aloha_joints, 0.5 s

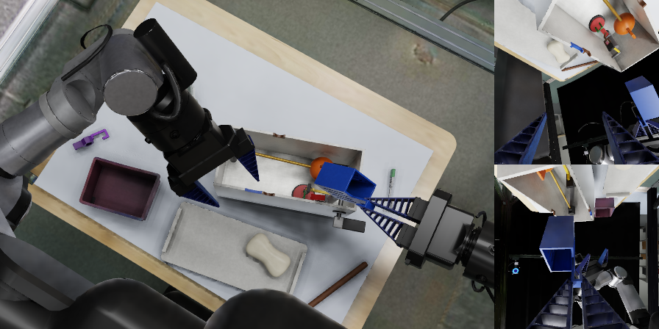R joints -24 -36 10 -84 -107 82 1, 332 -70 299, -4 92 -40, -100 -6 -4, 13. L joints -14 46 -7 -115 87 91 -1, 253 127 272, -11 -61 -78, 85 -46 24, 77. Camera 149 44 1125, 17 10 -98, 50 -86 0
[-0.245, 0.802, -0.130, -2.011, 1.510, 1.595, -0.024, 0.75, -0.413, -0.631, 0.175, -1.465, -1.863, 1.435, 0.026, 0.12]

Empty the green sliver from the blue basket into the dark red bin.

[-0.227, 0.778, -0.086, -1.889, 1.631, 1.512, -0.153, 0.72, -0.275, -0.562, 0.187, -1.594, -1.866, 1.355, 0.037, 0.00]
